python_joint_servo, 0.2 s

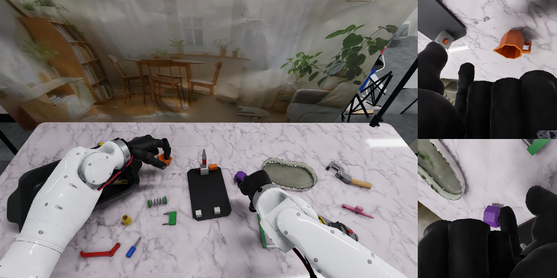R joints -79 -51 45 -107 -82 13 37, 436 -148 66, -1 3 -100, -100 -6 1, 25, tips -17 -131 186, -2 -167 194, -24 -135 99, -2 -129 88, 10 -129 84. L joints 68 -69 -74 -73 49 -19 -30, 546 130 110, -18 -74 -64, 98 -6 -21, 24, tips -14 140 197, -1 166 188, -23 135 90, -9 132 79, 7 126 76. Camera 96 -11 705, 68 0 -73, 0 -100 1
right.servo_j([-1.378, -0.888, 0.782, -1.863, -1.436, 0.222, 0.652])
right.gripper.move(0.025)
right.move_thumb(-0.017, -0.131, 0.186)
right.move_index(-0.002, -0.167, 0.194)
right.move_middle(-0.024, -0.135, 0.099)
right.move_ring(-0.002, -0.129, 0.088)
right.move_little(0.010, -0.129, 0.084)
left.servo_j([1.181, -1.207, -1.298, -1.273, 0.847, -0.337, -0.523])
left.gripper.move(0.024)
left.move_thumb(-0.014, 0.140, 0.197)
left.move_index(-0.001, 0.166, 0.188)
left.move_middle(-0.023, 0.135, 0.090)
left.move_ring(-0.009, 0.132, 0.079)
left.move_little(0.007, 0.126, 0.076)

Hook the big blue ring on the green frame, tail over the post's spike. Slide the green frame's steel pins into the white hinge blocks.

right.servo_j([-1.443, -0.827, 0.745, -1.959, -1.547, 0.287, 0.734])
right.gripper.move(0.028)
left.servo_j([1.129, -1.171, -1.272, -1.270, 0.845, -0.369, -0.622])
left.gripper.move(0.029)
left.move_index(-0.001, 0.166, 0.187)
